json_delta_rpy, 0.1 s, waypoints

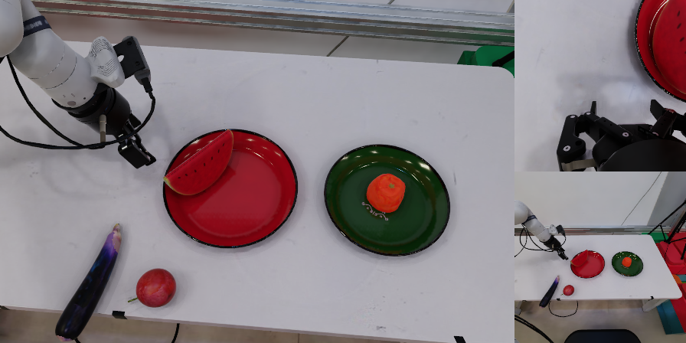R 463 284 37, 26 -15 -95, -51 -86 0, 89. Camera 178 -181 801, 41 29 -87, 58 -82 0

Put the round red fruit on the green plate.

{"arm": {"position": {"x": -1.7, "y": -0.7, "z": 46.7}}}
